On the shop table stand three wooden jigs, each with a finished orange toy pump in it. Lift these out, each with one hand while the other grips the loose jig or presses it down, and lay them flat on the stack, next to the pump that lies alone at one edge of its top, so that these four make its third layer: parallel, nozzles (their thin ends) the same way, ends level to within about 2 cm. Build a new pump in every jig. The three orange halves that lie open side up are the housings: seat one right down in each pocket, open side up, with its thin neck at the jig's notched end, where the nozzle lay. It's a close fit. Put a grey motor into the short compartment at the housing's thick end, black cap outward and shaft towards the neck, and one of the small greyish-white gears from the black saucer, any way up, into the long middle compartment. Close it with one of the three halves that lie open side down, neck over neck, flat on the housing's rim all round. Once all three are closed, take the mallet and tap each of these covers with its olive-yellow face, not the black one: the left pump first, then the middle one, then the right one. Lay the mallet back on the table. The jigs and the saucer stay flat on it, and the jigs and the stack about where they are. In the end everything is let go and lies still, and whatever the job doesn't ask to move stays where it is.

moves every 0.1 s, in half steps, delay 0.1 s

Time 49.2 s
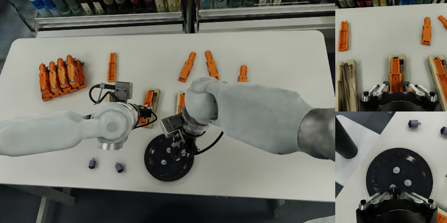C563 R480715314469594485455500589004e559593276 L455712357510584554599499484026e365622296

R498502496 L500502506
L500502508
L500502504504500500490
L500504500510498499490
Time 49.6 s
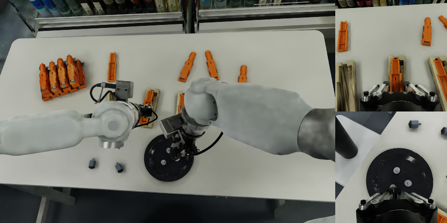C563 R479715314469594485455500589004e559593276 L456712358510583554599499484026e365622296

L500506494510500499490
L499508490508500500490
L500504494
L498506494
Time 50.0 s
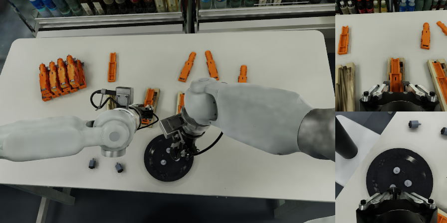C563 R479715314469594485455500589004e559593276 L456712358510579560599499484026e365623296

L496504498500500500514
L496504498
L498504498500500500496
L502500498500500500491
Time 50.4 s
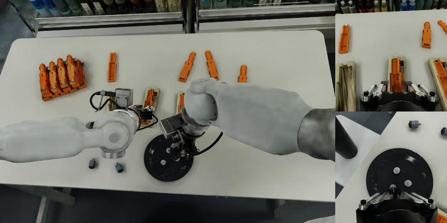C563 R479715314469594485454500589004e559593276 L456712358510579560599499484034e365624296

L500500500500500500494
hold
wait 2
L497480480
L494460462
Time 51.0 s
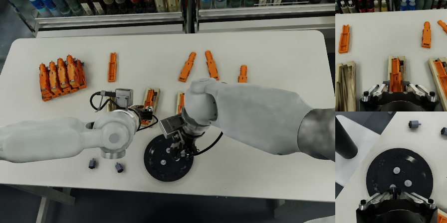C563 R479715314469594485454499589004e559593276 L455712357510579560599500485027e364624295

L497456444500502500509e476496491
L497460436502502500509e475498489
L500480456500502498506
L501494484
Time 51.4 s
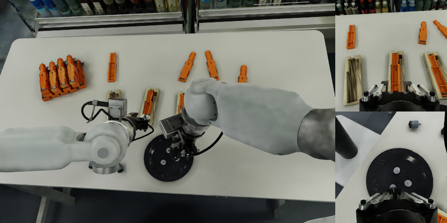C563 R479715314469594485454499589004e559593276 L454705347510579561599500484035e360623294

hold
hold
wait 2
L500500502500510500500
L500500504500522500500
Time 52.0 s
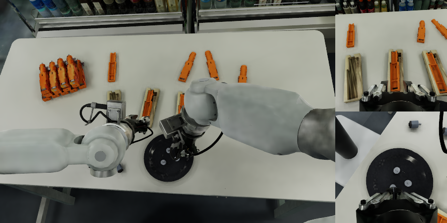C563 R479715314469594485454499589004e559593276 L454705346511579560598499482035e358622293

L494502506502538500496
L492502506502552500500
L484506507500558502493
L485504511500560500495
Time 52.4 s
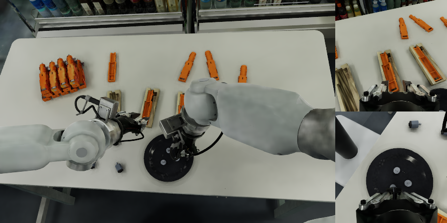C563 R479715314469594485454499589004e559593276 L455705346531579553587498451032e349616289

L483504515502558500493e459460476
L479506517502558502495
L483506517502560502493
L481506521502558502495
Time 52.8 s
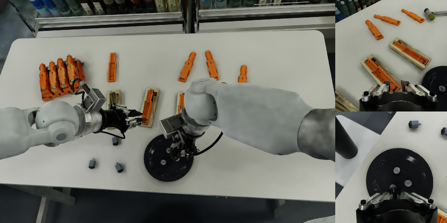C563 R479715314469594485454499589004e559593276 L455706345553578533554498416024e342608286

L479506521502558502493
L483506521502558502495
L483506525502556502493
L485506525502554500495
